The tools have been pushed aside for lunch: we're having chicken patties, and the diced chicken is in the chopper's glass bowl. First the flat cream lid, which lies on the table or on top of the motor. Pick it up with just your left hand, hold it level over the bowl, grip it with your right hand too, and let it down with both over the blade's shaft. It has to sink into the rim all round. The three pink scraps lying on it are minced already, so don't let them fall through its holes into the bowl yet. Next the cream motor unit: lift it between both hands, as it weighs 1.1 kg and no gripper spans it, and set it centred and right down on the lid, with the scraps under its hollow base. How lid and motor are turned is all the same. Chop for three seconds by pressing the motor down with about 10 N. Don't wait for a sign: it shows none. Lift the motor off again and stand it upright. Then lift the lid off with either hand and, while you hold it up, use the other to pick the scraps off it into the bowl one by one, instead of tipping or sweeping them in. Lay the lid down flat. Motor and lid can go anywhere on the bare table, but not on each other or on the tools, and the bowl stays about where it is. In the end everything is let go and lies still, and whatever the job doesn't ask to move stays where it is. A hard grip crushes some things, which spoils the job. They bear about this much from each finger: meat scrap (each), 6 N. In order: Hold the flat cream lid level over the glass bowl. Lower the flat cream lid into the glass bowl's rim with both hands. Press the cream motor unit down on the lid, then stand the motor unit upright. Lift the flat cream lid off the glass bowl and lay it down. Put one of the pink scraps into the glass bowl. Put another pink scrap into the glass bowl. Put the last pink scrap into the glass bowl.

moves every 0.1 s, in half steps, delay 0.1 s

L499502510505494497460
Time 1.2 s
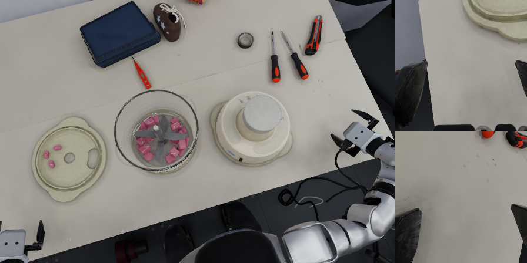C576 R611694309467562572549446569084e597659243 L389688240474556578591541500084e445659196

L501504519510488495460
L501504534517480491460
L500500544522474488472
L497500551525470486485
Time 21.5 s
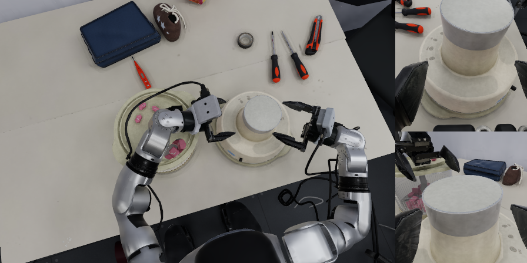C576 R556668305407503536536502593083e593668242 L524668305588544519524494403082e467655254

R509502497506500502500 L515486505509508498500
R505504497506500502500 L516486503507506498500
R505506497 L518486503509508498500
R501506496506498502500 L518486503509508498500
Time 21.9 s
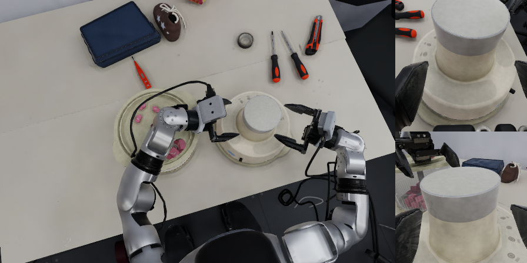C576 R558671304407502538538502593083e592669241 L527668305589543515519494402082e470655255

R501504498506498500500 L518486503509508498500
R501506498506498500500 L518486503506506500500
R502502499506498502500 L513486504506506500500
R502496499506498502500e506492502 L509486505508504500500
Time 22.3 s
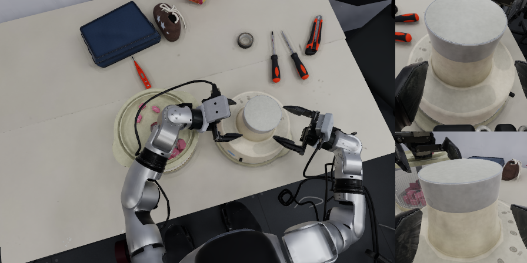C576 R558674304407502538538502593083e591670241 L529668304590543511515494401082e472655256

R501490498506498502500e508488502 L505484506509502498500
R501486498506498502500 L505484504509500498500
R502486499505498504500 L505484504507500498500
R502486499506498502500 L505484504507502498500
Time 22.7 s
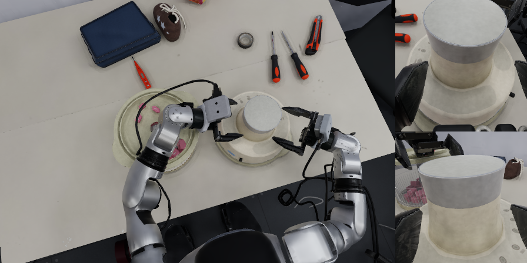C576 R557675304407503537537502593083e592669241 L530669304590543511514495401082e472654257

R502488501 L501486504
R500490500 L501490502
R500494500 L501494502
R500496500 L502496501
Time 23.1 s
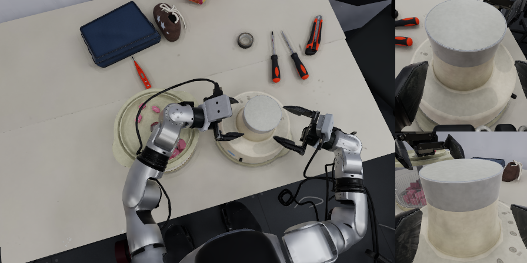C576 R558673304407502537537500593083e592669241 L530667305590542511514497401082e473654257

L500496500
hold
hold
R491496503 L512506503502498501500
R484496506502498501500 L523512507
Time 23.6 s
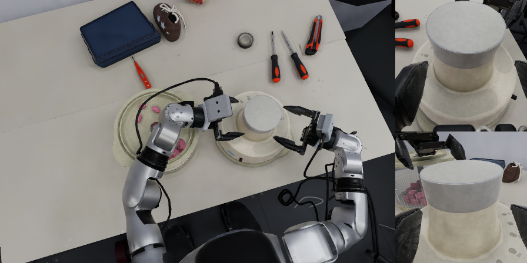C576 R558673304407501536536500593083e592669241 L530667305590542511514498401082e473654257

R475496507 L533518510503498503500
R472502509 L530522511
R476506505498498501500 L523520507
R477508506 L517518505
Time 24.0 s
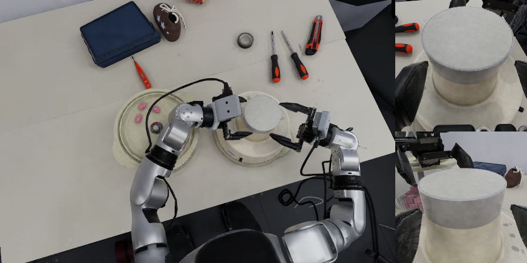C576 R554671305406499535535498594083e591669243 L536668306590541512514499401082e477654258

R480508504 L515514505
R482510503 L514512502
R487508500 L511506497500502500500
R490506499499498498500 L515504492501504498500
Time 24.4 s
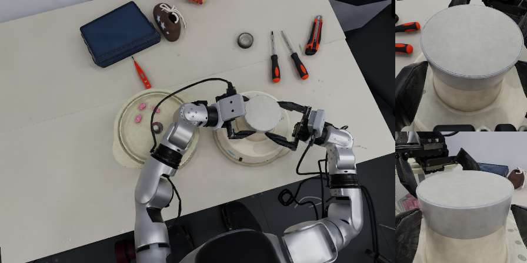C576 R552671306406499535535499594083e591670244 L538670307590542513515500401083e479654258

R488506497 L516502488
R488506497500496500500 L521500485501508498500
R488506497 L521500485501508498500
R488506497 L519500487501508498500
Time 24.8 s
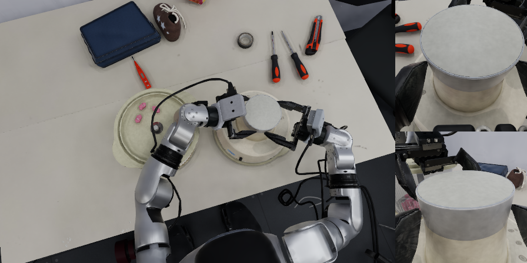C576 R551671306406499535535499594084e591670244 L538670307590542514516501401084e479655258

R488506497 L519500487501508498500
R488506497500496500491 L519500487501508498491
R488506497500496500491 L519500487501506498491
R489506495501496498492 L519500487501506498492
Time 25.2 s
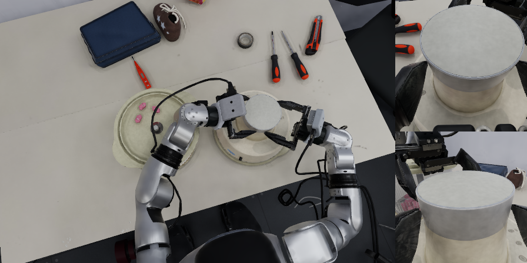C576 R551671307406499535535498594084e591670244 L538670307590542514515501401084e479655258

R489506495 L519500487501508498490
R489506495 L517500484499508498490
R489504495 L517500486499506498490
R489504495 L519500487500506500490
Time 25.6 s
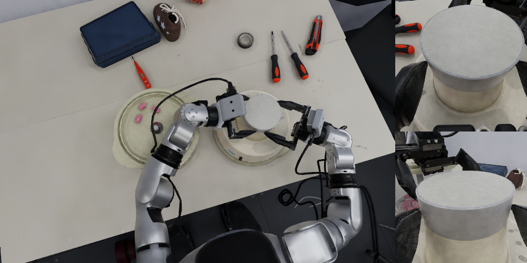C576 R551671307406499535535498594084e590670244 L538670307590542514515501401084e479655258

R491506495 L519500487501508498490
R491504495 L517500486499508498490
R491504495 L517500486501506498490
R489504495 L517500486500506500490
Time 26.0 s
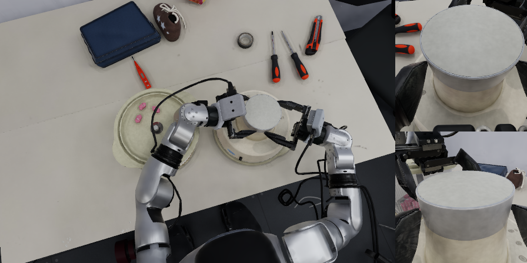C576 R551671307406499535535498594084e590670244 L538670307590542514515501401084e479655258

R491506495 L517500486499506498490
R491506495 L517500486499508498490
R491504495 L519500487499508498490
R491504495 L517500486499508498490
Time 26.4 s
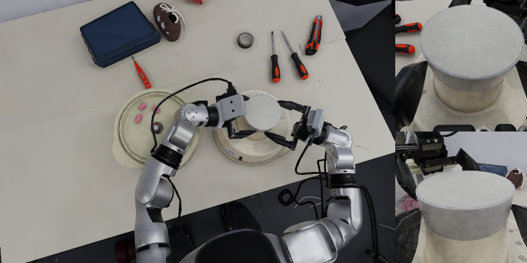C576 R551671307406499535535498594084e590670244 L538670307590542515516501401084e479655258

R489506495 L517500486499506498490
R489504495 L517500486498506499490
R489504495 L517500486498508499490
R490478497504496501490 L523472486502508494490
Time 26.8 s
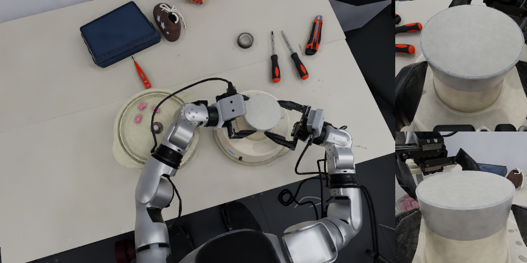C576 R551671307407499536536498593084e591670244 L538670307590542515516501401083e479654258

R490452497507496504490 L527446485504510493490
R493428496507494504490 L530422484505510491490
R495406494510492507490 L532400484507510490490
R497388495510488507490 L530384482507506490490
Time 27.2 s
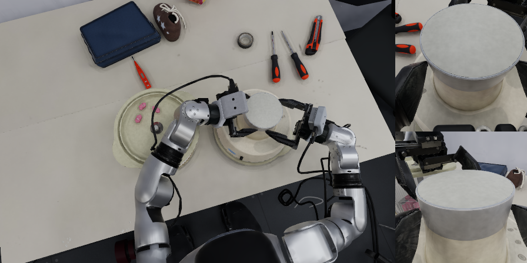C576 R552666307406501535535499594084e592667244 L538665308589544515516500401083e479651259

R497384491507484506490 L530380477505502491490
R497374489507482506490 L528372475505498489490
R497370489507480506490 L528368475505496491490
R497370489507478506490 L526368474505494491490
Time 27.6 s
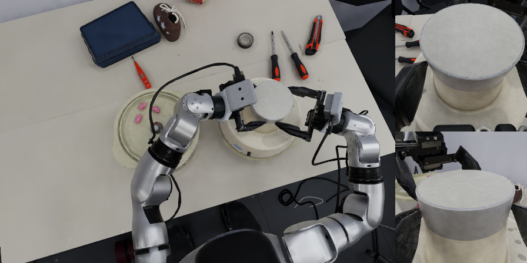C576 R553649307405501530530498595084e596658248 L539648307588544521522501403083e479642260

R500372487506478508490 L527370472503494490490
R482388482504478507490 L509386469503494490490
R466404480502476507490 L490402470502494492490
R442432477501478504490 L468428466504496495490
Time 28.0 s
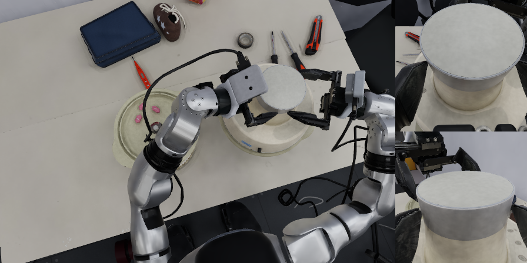C576 R551630307402500520520496598084e596647255 L538629306585543530533502406083e480631259

R430450475502478507490 L456446466504496495490
R438468476501482504490 L463466468504500495490
R433478478501484504490 L460474472506502495490
R425482478502484507490 L449480475506502495490
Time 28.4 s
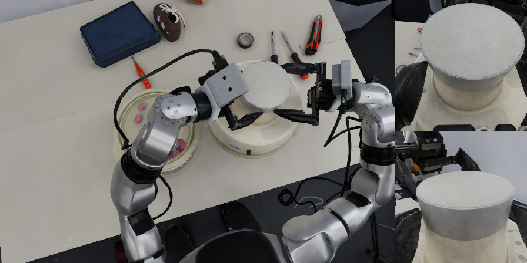C576 R541623306401500511511497599084e593643261 L527622303582542537541501409083e473628256

R427482478502486507490 L454480474507504496490
R427482478502486507490 L453482476506504495490
R423482477502486507490 L447484476506504495490
R427484480504486507490 L450484477507504496490
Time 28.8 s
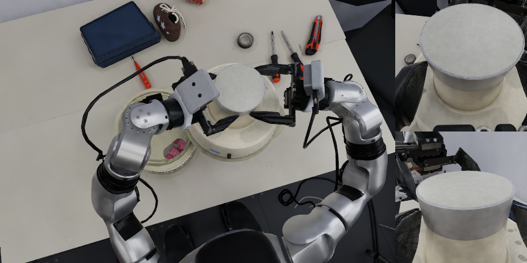C576 R528623304400500506506498600084e589645265 L515622301581543541545501411083e464629253

R427484480504488507490 L450486479507504498490
R421482479504488507490 L446484480507504498490
R425482480504488507490 L449486481507506498490
R425484480502488507490 L449488483507506498490
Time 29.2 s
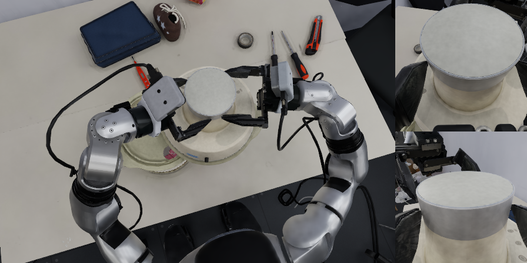C576 R515623302400499502502498600084e583646271 L502622299578543545549501413083e457630248

R420484481503486505490 L445488482507504498490
R425482480505486506490 L449488483507504498490
R424486482505486506490 L450490485507504498490
R426488482504486507490 L452494486505504497490
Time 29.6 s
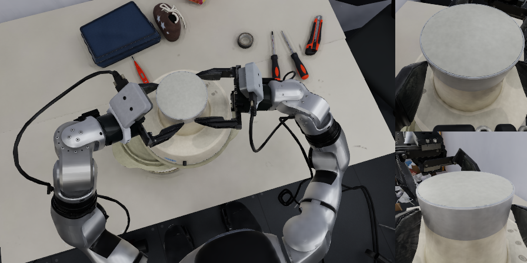C576 R502623301400499498498498600084e574647276 L489622297576543548553501415083e451630242

R434486483504486507490 L458492486507504498490
R447486482504486507490 L470492487507504496490
R453486482505486506490 L479494487507502496490
R459486482504484507490 L485492487507502498490
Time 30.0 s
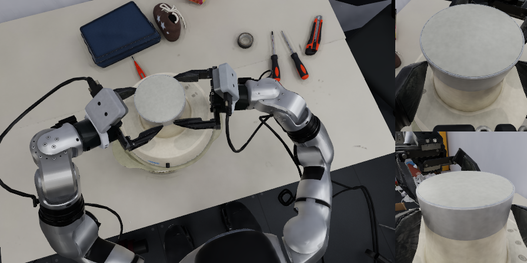C576 R492625301400499493493499600084e567647279 L479624296574543552557500418083e448631238

R465482483506486508490 L491488489509504498490
R473478484506488508490 L497486491509506497490
R476478482506488508490 L501486490509506497490
R476478482506488508490 L501486490509506497490
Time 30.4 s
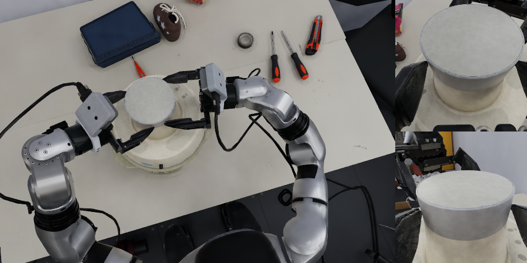C576 R487627301401500489489500599084e563647280 L475626295572543554560500420083e446632235

R474476482505488510490 L501484490509506497490
R475476480506488508490 L501484490509506497490
R478476481506490508490 L503484490509508497490
R483474480506490508490 L507482490507508498490
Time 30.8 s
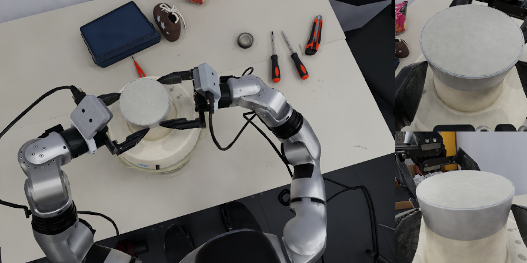C576 R485628301401500486486500599084e561647281 L473627295571543556562500422083e446633234

R487474481506492508490 L511482491507510498490
R489472482506492508490 L513482491507510498490
R491472481506492508490 L513482491507510498490
R491474481506492508490 L515482492507510498490
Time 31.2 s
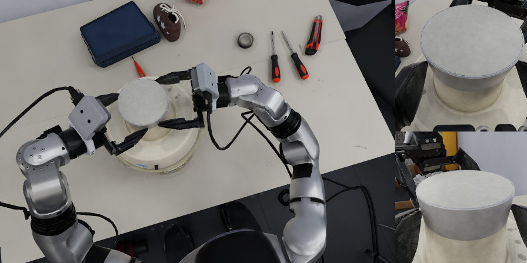C576 R484628301401499486486500599084e560647281 L472627295570543557563500422083e445633234

R491472481506492508490 L515482492507510498490
R491472481506492508490 L515482492507510498490
R491472481506492508490 L515482492507510498490
R491472481506492508490 L515482492507510498490
R491472483506492508490 L515482492507510498490
R491472481506492508490 L515482492507510498490
R491472481506492508490 L515482492507510498490
R491476481506494508490 L515484492507510498490
R491476483506494508490 L515484492507510498490
R491476481506494508490 L515484492507510498490
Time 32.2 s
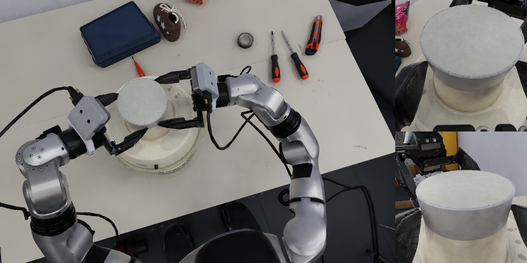C576 R484628301401499485485499599084e560647281 L472627295570543557563501422083e445633233

R492478483504494507490 L515486492505510497490
R492478483504494507490 L515486492505510497490
R491478483504494507490 L515486492505510497490
R492478483504494507490 L515486492505510497490
R492478483504494507490 L515486492505510497490
R492478483504494507490 L515486492505510497490
R492478483504494507490 L515486492505510497490
R491482483504494507490 L515490492506510495490
R491488483505494506490 L515496492506510495490
R491494483505494506490 L515502492507510496490
R491500483505494506490 L515506492507510496490
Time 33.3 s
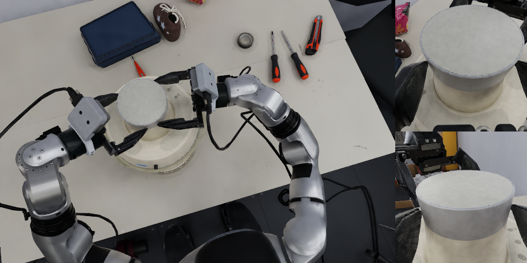C576 R484628301401500485486499599084e560647281 L472627295570542557563501422083e445634233

R492500483506492508490 L515508492507510496490
R492498483506494508490 L517506492507510498490
R492498483504494507490 L515502492505510497490
R492496483503494505490 L515502492503510497490
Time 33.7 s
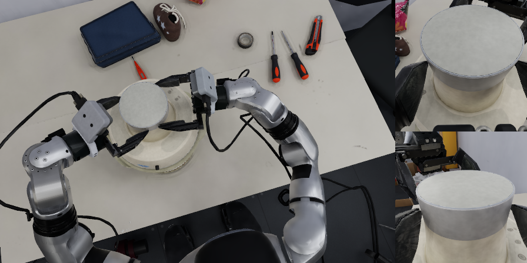C576 R484632301401500486486499599084e560649280 L472631295571541558563501422083e444637232

R490496485503494505490 L512500493503510497490
R492496485503494503490 L512498493503508497490
R491500487502494501490 L512500493501508498490
R491504487501494498490 L512504493499508498490
